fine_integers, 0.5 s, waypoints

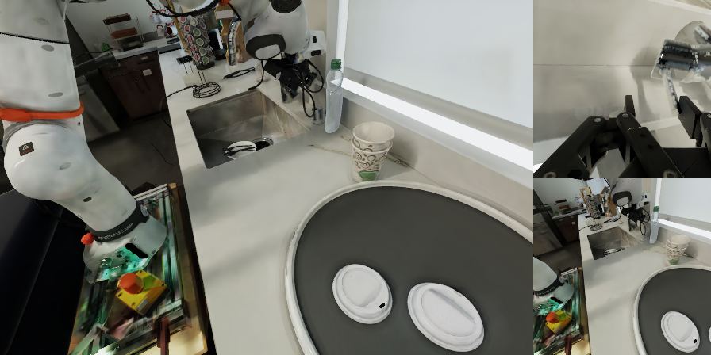R 708 263 117, 38 48 -79, -32 87 37, 45. Camera 276 -495 435, 20 71 -67, 91 -39 -15
70824,26320,11670,-3149,25828,6231,4477

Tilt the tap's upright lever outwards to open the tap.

69039,25783,14932,-3147,25833,6211,4819
